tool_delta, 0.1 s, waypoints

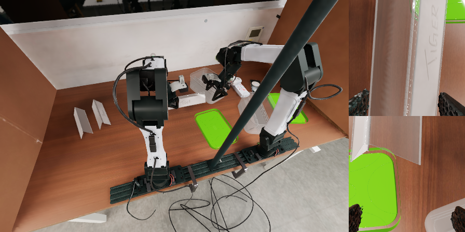R 197 531 569, -45 88 -13, -25 2 97, 82. L 1 532 503, 42 91 8, 28 -5 -96, 61. Camera 667, 0 79 61, 100 0 0

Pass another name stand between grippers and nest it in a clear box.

R505492497500503498501 L510498485503505503496
